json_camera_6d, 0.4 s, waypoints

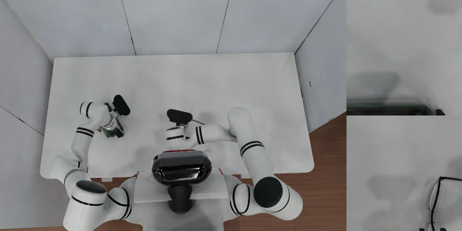R 30 98 1277, 7 6 100, 98 20 -8, 27. L -242 70 1325, 11 27 96, 53 80 -29, 26. Camera 1291, -1 -34 -94
{"right": {"position": [0.030, 0.098, 1.277], "rotation": [0.206, -0.977, 0.045, 0.976, 0.202, -0.079], "gripper": 0.027}, "left": {"position": [-0.242, 0.070, 1.325], "rotation": [0.843, -0.534, 0.055, 0.526, 0.801, -0.286], "gripper": 0.026}}

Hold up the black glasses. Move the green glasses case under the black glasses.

{"right": {"position": [0.030, 0.099, 1.277], "rotation": [0.206, -0.977, 0.047, 0.976, 0.202, -0.079], "gripper": 0.026}, "left": {"position": [-0.242, 0.072, 1.328], "rotation": [0.843, -0.535, 0.058, 0.527, 0.799, -0.290], "gripper": 0.026}}
